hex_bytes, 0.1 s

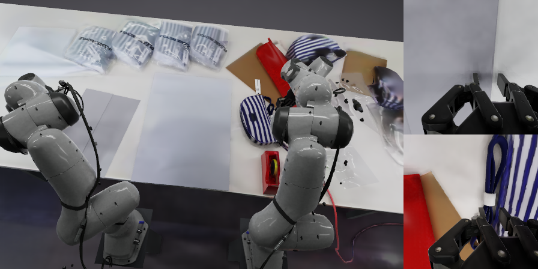R 443 1050 707, -30 95 -8, -92 -31 -25, 32. L -702 1110 652, 0 100 -1, -97 0 25, 39. Camera 1126, 2 88 47, 100 -2 0

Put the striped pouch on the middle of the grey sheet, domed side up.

800800800800800800A47800800800800800800FFF
